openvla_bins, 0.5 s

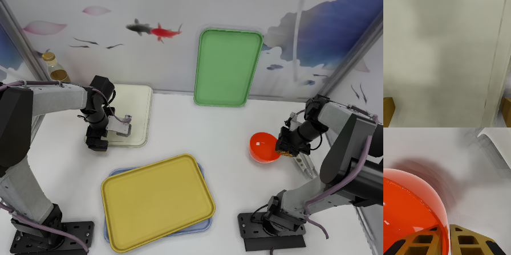R 312 83 770, -23 49 84, 91 40 1, 4. L -309 21 792, -11 44 89, -1 90 -44, 94. Camera 707, 9 -57 -82

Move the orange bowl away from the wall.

127 128 127 128 127 128 90 128 128 128 128 128 128 254
